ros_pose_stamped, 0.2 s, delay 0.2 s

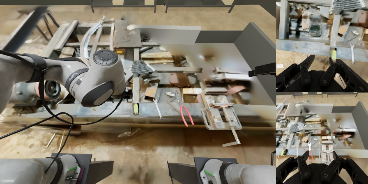R 349 -455 390, 48 -2 -88, 0 -100 2, 88. L 342 116 159, 11 4 -99, 14 -99 -2, 75. Camera 66 2 715, 51 2 -86, 2 -100 -1
right_pose: {position: {x: 0.3486, y: -0.4554, z: 0.3901}, orientation: {x: 0.968, y: 0.001, z: 0.249, w: 0.010}}
right_gripper: {position: 0.0884}
left_pose: {position: {x: 0.3421, y: 0.1158, z: 0.1586}, orientation: {x: -0.996, y: -0.069, z: -0.057, w: 0.016}}
left_gripper: {position: 0.0751}

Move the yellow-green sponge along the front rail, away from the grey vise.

left_pose: {position: {x: 0.3524, y: 0.0306, z: 0.1057}, orientation: {x: -0.996, y: -0.091, z: -0.002, w: -0.001}}
left_gripper: {position: 0.0752}
